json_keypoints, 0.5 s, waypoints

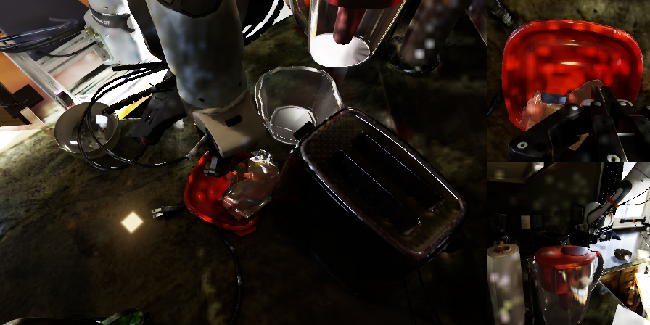R 491 -129 48, 5 1 -100, -41 91 -2, 7. Camera 687 -307 568, -30 34 -89, 75 66 0
{"arm": {"points": [484.9, -130.0, 168.2, 497.1, -141.5, 48.6, 485.9, -116.8, 48.2]}}

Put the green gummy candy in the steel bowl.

{"arm": {"points": [412.8, -164.5, 228.2, 418.2, -173.2, 108.2, 411.8, -153.9, 108.2]}}
